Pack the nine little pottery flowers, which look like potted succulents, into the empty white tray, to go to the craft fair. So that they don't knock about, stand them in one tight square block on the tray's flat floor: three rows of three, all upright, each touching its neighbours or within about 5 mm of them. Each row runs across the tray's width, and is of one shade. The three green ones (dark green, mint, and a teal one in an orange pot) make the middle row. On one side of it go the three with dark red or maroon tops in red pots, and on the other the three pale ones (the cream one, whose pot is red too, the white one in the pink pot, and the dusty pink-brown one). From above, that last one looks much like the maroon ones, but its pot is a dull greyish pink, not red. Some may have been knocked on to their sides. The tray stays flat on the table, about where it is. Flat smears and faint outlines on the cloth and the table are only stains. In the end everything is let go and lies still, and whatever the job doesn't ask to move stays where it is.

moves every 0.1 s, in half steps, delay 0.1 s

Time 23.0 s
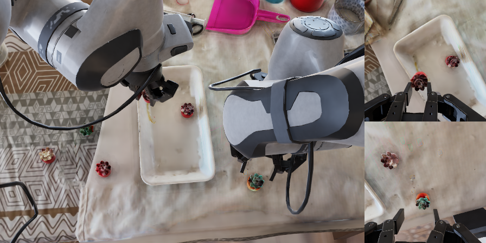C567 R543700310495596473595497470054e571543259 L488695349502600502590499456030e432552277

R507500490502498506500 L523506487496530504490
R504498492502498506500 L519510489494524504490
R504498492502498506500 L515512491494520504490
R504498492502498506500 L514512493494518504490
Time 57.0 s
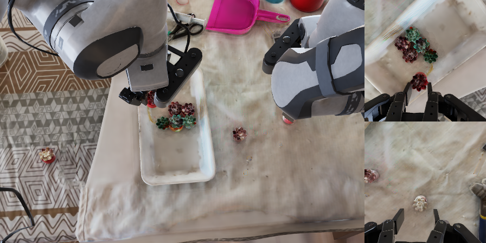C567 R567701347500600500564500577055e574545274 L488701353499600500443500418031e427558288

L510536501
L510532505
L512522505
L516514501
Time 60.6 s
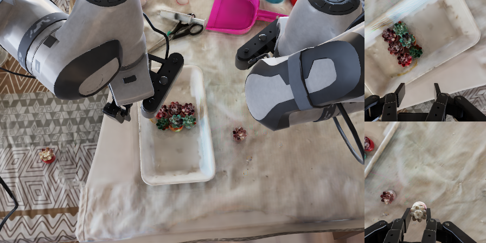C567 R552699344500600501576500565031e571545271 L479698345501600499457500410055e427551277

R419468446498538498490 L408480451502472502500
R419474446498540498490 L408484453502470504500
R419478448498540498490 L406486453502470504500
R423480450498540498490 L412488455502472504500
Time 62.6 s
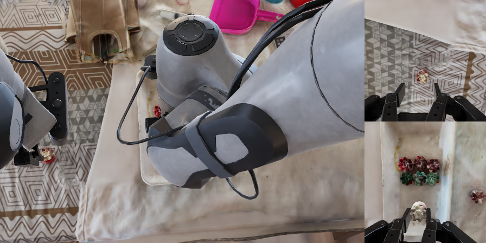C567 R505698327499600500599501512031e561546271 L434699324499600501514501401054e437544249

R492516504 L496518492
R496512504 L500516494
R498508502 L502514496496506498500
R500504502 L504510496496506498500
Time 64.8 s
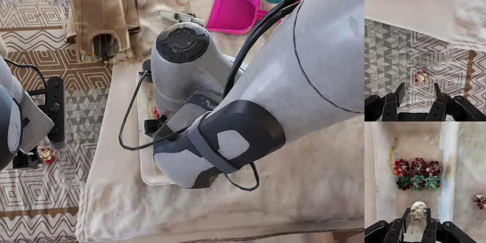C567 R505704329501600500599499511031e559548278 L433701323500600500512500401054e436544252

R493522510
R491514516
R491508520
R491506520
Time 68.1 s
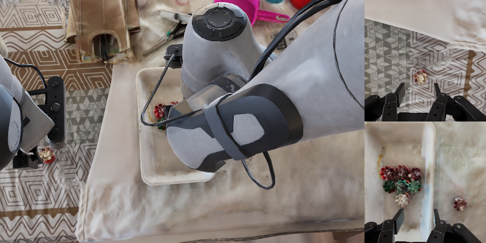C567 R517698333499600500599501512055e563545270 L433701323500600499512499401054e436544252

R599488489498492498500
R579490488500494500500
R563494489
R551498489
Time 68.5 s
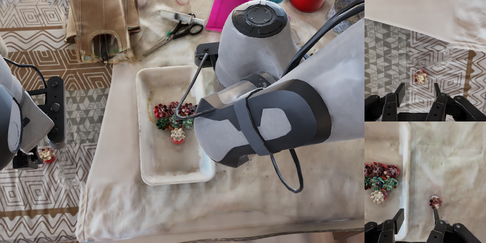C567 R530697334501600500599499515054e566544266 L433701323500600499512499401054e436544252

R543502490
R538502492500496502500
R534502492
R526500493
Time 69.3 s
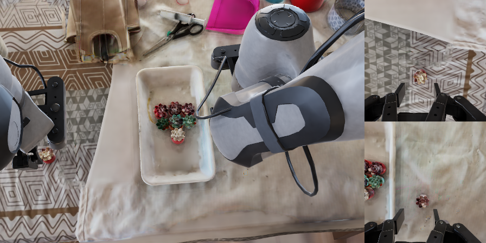C567 R536699334501600500599499516054e567544267 L433701323500600499512499401054e436544252

R514512493
R512508495
R512504495
R512502495
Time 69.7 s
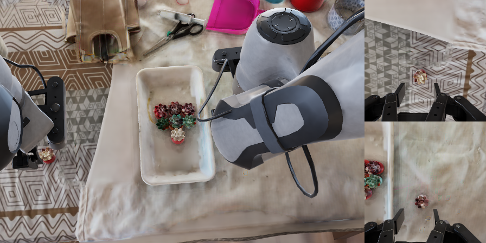C567 R537701333500600500599500515054e567544268 L433701323500600499512499401054e436544252

R512502497
R510500497
R506500496
R500498496
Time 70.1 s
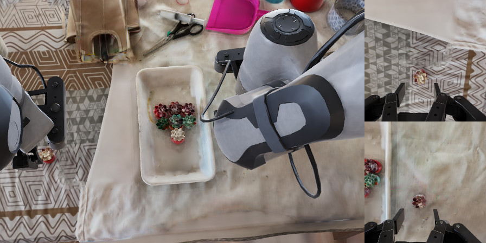C567 R538701333500600500599500517054e567544268 L433701323500600499512499401054e436544252

R498498498
R496496498
R496496498
R496496498
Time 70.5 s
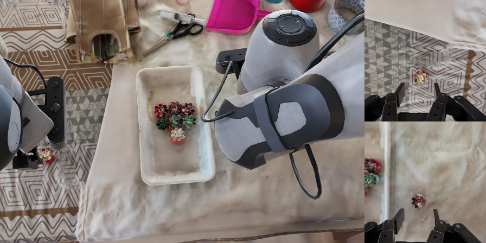C567 R538701333500600499599500517054e567544268 L433701323500600499512499401054e436544252

R498496498
hold
hold
hold
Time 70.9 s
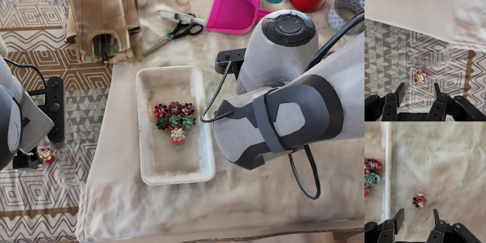C567 R538701333500600500599500517054e567544268 L433701323500600499512499401054e436544252

hold
hold
hold
hold
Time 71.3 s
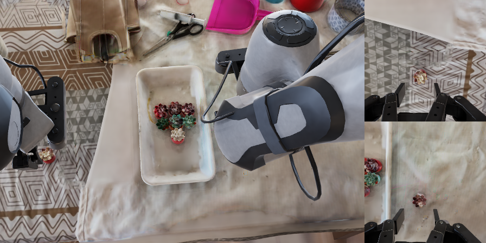C567 R538701333500600500599500517054e567544268 L433701323500600499512499401054e436544252

hold
R498516500
R496530500
R496542500
R496554500
R496552500
R498548502
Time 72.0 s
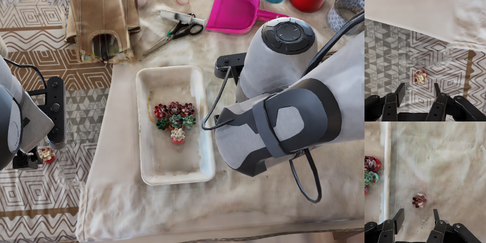C567 R538704332500600500598500518054e567545271 L433701323500600499512499401054e436544252

R498536504
R500526508
R499520510
R499516512
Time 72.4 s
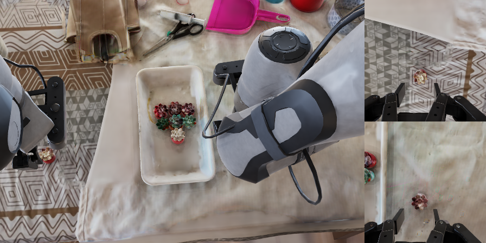C567 R538708331500600500598500518054e566546275 L433701323500600499512499401054e436544252

R499516512
R497514510
R498512508
R498508506
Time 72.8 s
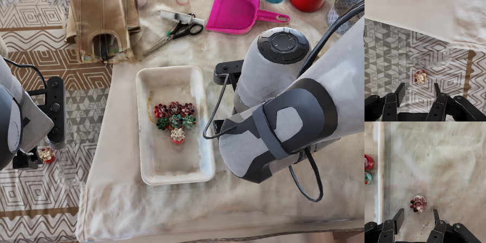C567 R538709332500600500599500517054e566547277 L433701323500600499512499401054e436544252

R498504502500500500464
R500500500500500500464
R500498498500500500467
R500498498502500500476
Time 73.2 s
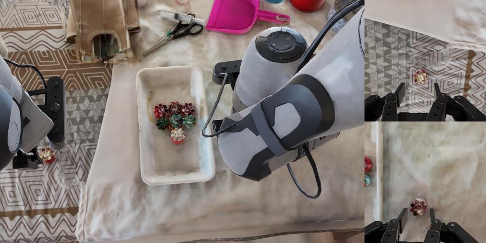C567 R538710332500600499599500517038e566548280 L433701323500600499512499401054e436544252

R500498498502500500485
R502498498500500500489
R502482496500498500489
R500468496500496500489
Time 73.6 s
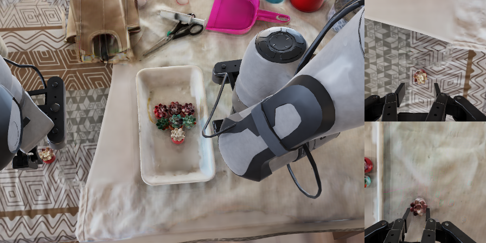C567 R537710333500600500599500517029e566548279 L433701323500600499512499401054e436544252

R496452494500484500490
R494438492500472498490
R491430487500460498490
R487428485500452498490
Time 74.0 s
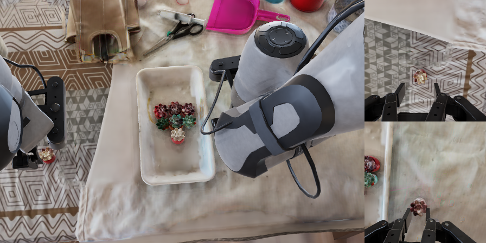C567 R536706333500600500597500523029e566546275 L433701323500600499512499401054e436544252

R477432481498448500490
R469438476498446500490
R459450476498446500490
R451458475498446500490
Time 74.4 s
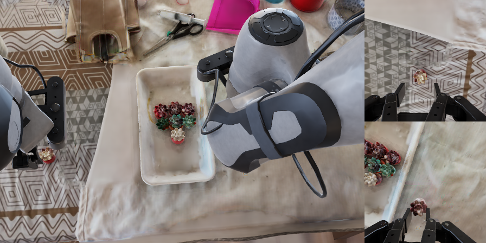C567 R533699333501600501589499546029e567544266 L433701323500600499512499401054e436544252

R447472477498448502490
R445482477496448502490
R449492481496452502490
R453500485496458502490
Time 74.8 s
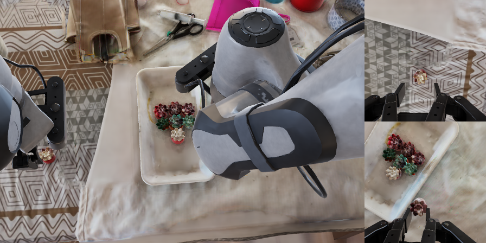C567 R526696331501600502575498567029e567544262 L433701323500600499512499401054e436544252

R465502488496470502490
R470510492494478500490
R472514497496482500490
R474516499496484500490
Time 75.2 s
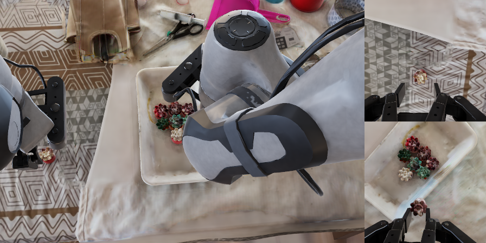C567 R522696329500600502565499576029e566544263 L433701323500600499512499401054e436544252

R476516501496486500490
R478516503498488502490
R478516505498490502490
R478518505498492502490
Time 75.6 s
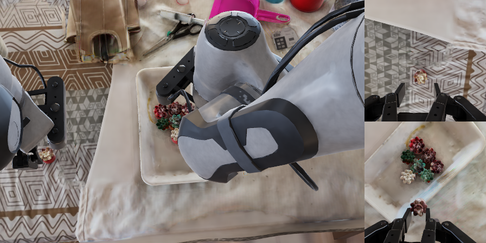C567 R520698330501600500563499578029e564545267 L433701323500600500512499401054e436544252

R480514505500492502490
R484510503500494502490
R488506501
R490502501
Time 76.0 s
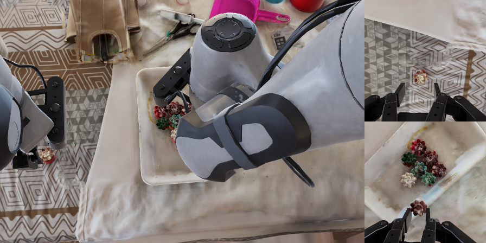C567 R519700330500600500562500579029e563545270 L433701323500600500512499401054e436544252

R490500501
R490500501
R492500500
R494500498
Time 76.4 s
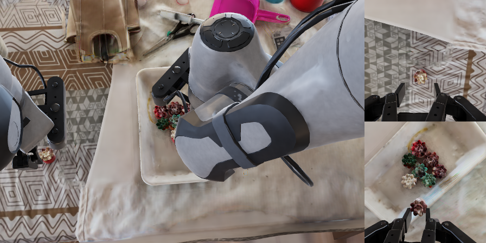C567 R518700330500600500561500579029e563546270 L433701323500600500512499401054e436544252

hold
hold
hold
hold
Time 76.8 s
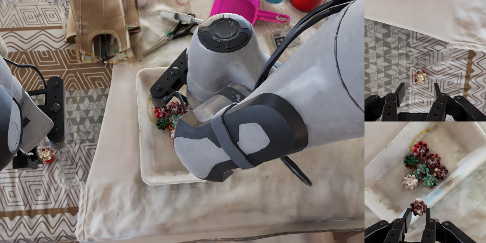C567 R517700330500600500560500580029e563546271 L433701323500600500512499401054e436544252

hold
R498510502500496500490
R494522506500492500490
R494532506500490500490
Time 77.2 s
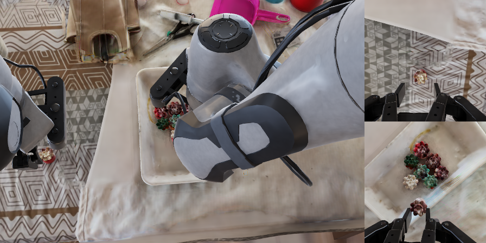C567 R517700330500600501559500581029e563546271 L433701323500600500512499401054e436544252

R494536506498490500490
R498534506498492500490
R502528508
R499520514
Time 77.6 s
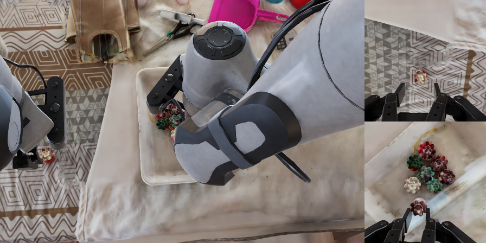C567 R516705330499600500555500584029e561547276 L433701323500600500512499401054e436544252

R497512518
R493506520
R493504520
R493506518
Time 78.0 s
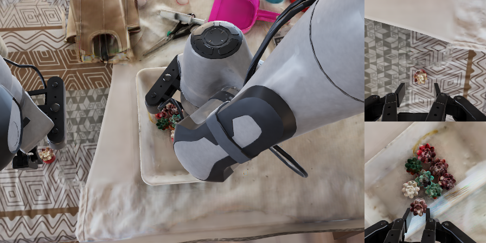C567 R515707332499600500554501584029e560549280 L433701323500600500512499401054e436544252

R495510514
R497510510 L496514502
R498508508 L494530502
R500506506 L494542500
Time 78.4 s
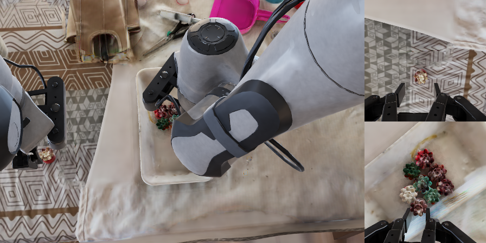C567 R513707334499600500553501585029e560550282 L433701323499600500512500401054e435544253

R500504506 L496552500
R502502504 L504550500498498494500
R502502502 L510544501498498492500
R504502502 L510532503499496490500
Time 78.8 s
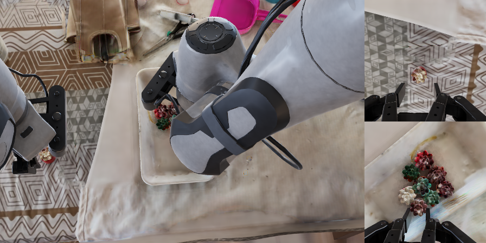C567 R513708334499600500552501585029e559550283 L431707322496600501511501401054e429545259

R504502502 L508520508498498492500
R502502502500504498514 L503510512498498494500
R502502500500504498508 L501506514
R500500500500502498508 L501504514
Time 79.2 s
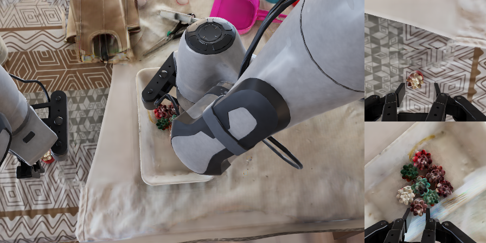C567 R513708334499600500554500584033e559550283 L432709321499600500512500401054e424546264

L499504512
R502500498 L499506510
R506500496 L500506506
R513494489 L500504504498500498464
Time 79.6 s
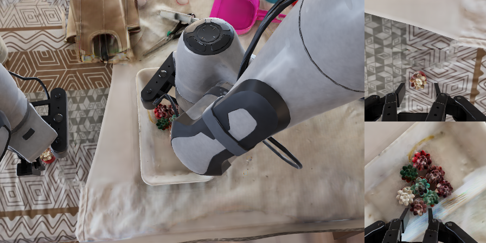C567 R513708335500600500554500584037e559550283 L432709322499600500512500401054e423546265

R521486481 L500504500500500500464
R523474477 L500502500500500500466
R525462475 L500500498500500502477
R525450477 L502498500500500500487
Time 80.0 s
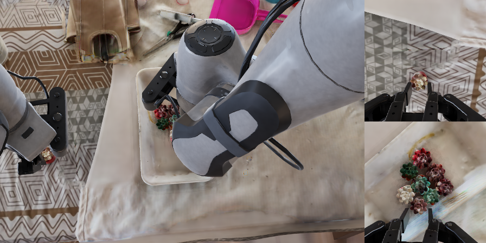C567 R514708334500600500555500584037e559550282 L432710323500600500512500401030e421547266

R523442479500500500500 L502498498500500500489
R527438483500506500500 L504482498500500500489
R531438486500512500500 L508464498500498500489
R543440488500520500540 L524446497500492504490
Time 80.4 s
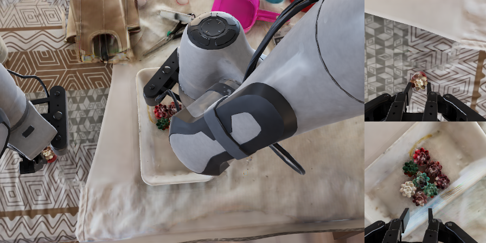C567 R515702333500600500558500581037e561547276 L434710323502600500514499401029e423547265

R551442489500526500540 L532430494500486508490
R551448489500526500540 L534428492501484510490
R553454489500530500540 L552432495501480510490
R555458489500534500532 L564442495501476510490
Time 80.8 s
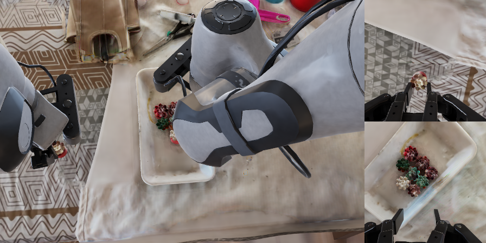C567 R520696334501600500567500574061e565545268 L441703323504600499523498403029e434545256

R559460489500536502524 L574450496500470508490
R547468486500526502515 L554464495500476504490
R547470486500526502507 L560472495500474504490
R549472487500530500500 L566478496500468502490
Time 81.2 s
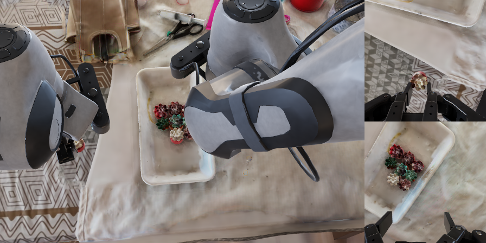C567 R526692335500600500577500563089e567544262 L451697324501600500535500406029e443545246

R555472489500534500500 L580482496498466502490
R561472491500536500500 L590484497498464502490
R563474491500538502500 L594488499498462502490e531508488
R563474489500538502500 L592492501498462502490
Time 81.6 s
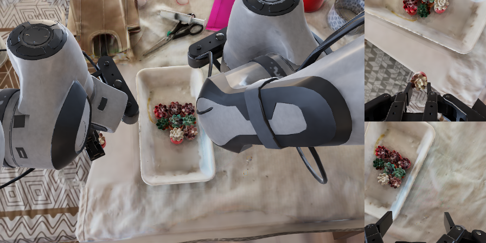C567 R532689336501600500586499550089e569543258 L463695324501600501550500413029e446545244

R561480489500536502500 L588498503498464502490
R557484489500532502500 L584504506498466500490
R551488487500528502500 L576508508496470500490
R541490486500522502500 L562508509496474498490
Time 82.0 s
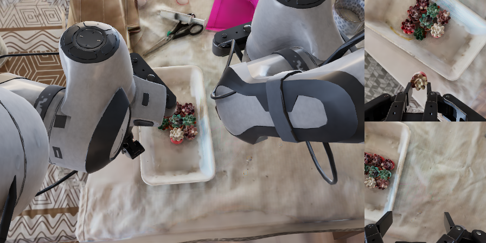C567 R540687337501600500594499535089e571543255 L477695324499600502564502423029e449546245

R533492486500518502500 L553508513496480496490
R527492485500514502500 L543508512498484496490
R523494485500512502500 L537510514498488498490
R521494485500510502500 L531510512500490500490
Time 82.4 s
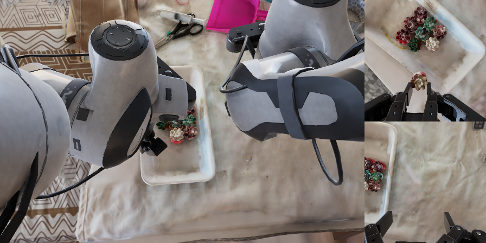C567 R544687337501600500596499527089e571543254 L485696325500600500571500430029e451547250

R519494485500510502500 L525510511500492500490
R515494487500508502500 L515508511500494502490
R513492487 L511510513
R511492487 L509514515
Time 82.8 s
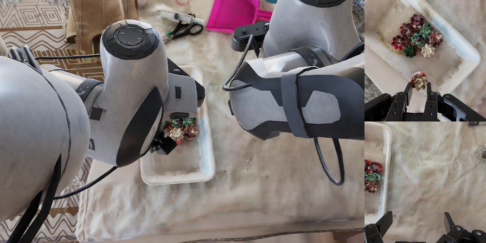C567 R546688337501600500597499524089e571543254 L489697325501600500573499432029e454548251

R509492486 L509516515
R509492486 L507516514
R509492486 L503514514
R507492486 L501510512
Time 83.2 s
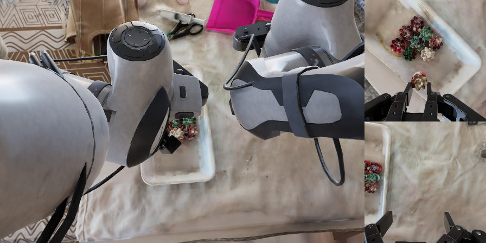C567 R546687337501600500597499523089e572543253 L491699326501600501574500433029e457549251

R505494488 L502506508
R502496492 L502504506
L502504506
L502504506
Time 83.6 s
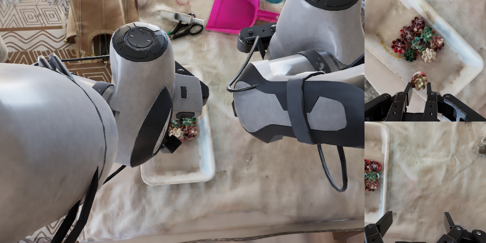C567 R547686335500600500598500521089e572543250 L491699327500600501574501433029e459550250

L502504506
R498502502 L500502504
R498502502
R498502502
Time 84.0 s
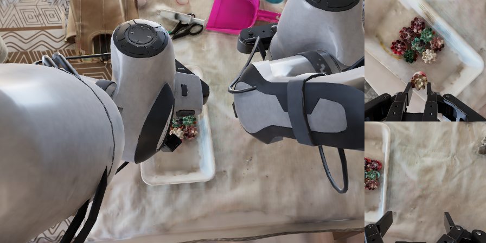C567 R547686335500600500597500522089e572543249 L491700327500600500574500433029e460551251

R498502504
R498502504
R498502504
R498502504
R498502504
R498502504
R498502504
R498502504
hold
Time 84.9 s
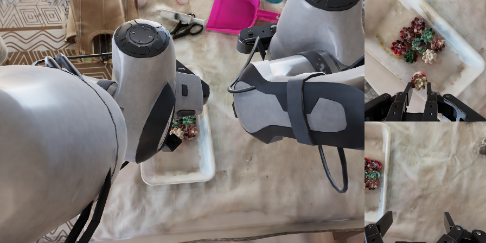C567 R547686335500600500597500522089e572543250 L491700328500600500574500433029e461551250

hold
hold
hold
hold
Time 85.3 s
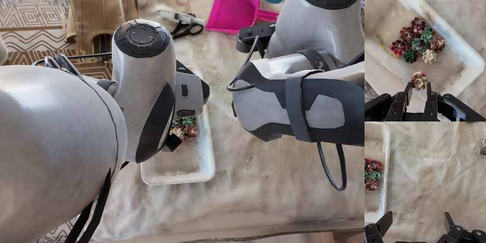C567 R547687336500600500597500522089e572543251 L491700328500600500574500433029e461551250

hold
L502512500
L502524500
L502532502500504500490
L498538508
L497536514506504504490
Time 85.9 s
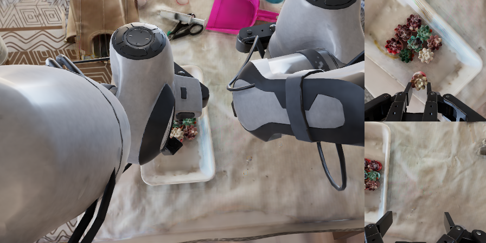C567 R547687336500600500597500522089e572543251 L491702326502600497574497433029e462552251

L497532518506504504490
L501524524508502504490
L504516530508502504490
L506510532508502504490
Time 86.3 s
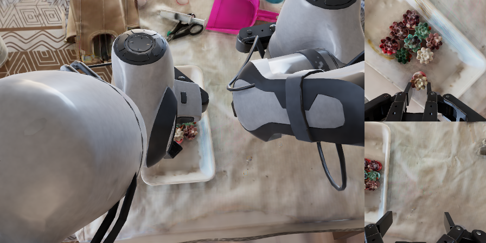C567 R547687336500600500597500522089e572543251 L492705326502600497573497432029e465554253

L506508532506502504490
L506512530506502502490
L505518526
L503518522
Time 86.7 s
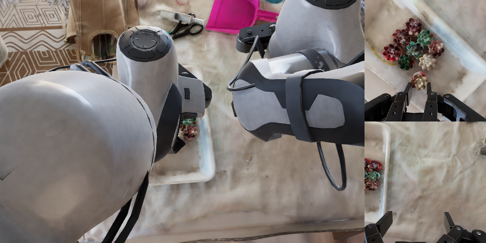C567 R547687336500600500597500522089e572543251 L493706329502600499573498432029e467555253

L501516520
L501512518
L501510514
L501510512
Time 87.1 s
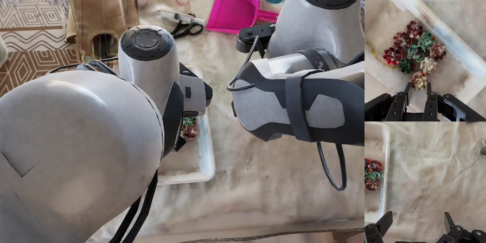C567 R547687336500600500597500522089e572543251 L493707330501600499573498432029e469556254

L499510512
L499510512
L499508510
L500506508502500502514
